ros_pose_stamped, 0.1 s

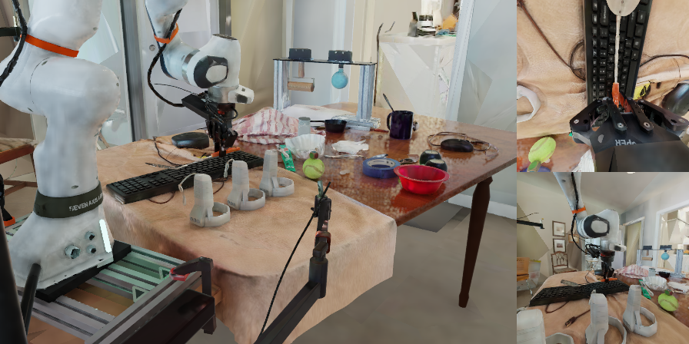R 562 19 70, 10 13 -99, 37 91 16, 18. Camera -578 -729 492, 83 45 -34, 48 -88 0
pose: {position: {x: 0.5624, y: 0.0186, z: 0.0697}, orientation: {x: 0.194, y: 0.977, z: 0.076, w: 0.037}}
gripper: {position: 0.0181}

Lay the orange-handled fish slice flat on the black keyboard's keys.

pose: {position: {x: 0.5697, y: 0.0201, z: 0.0666}, orientation: {x: 0.201, y: 0.976, z: 0.074, w: 0.036}}
gripper: {position: 0.0003}
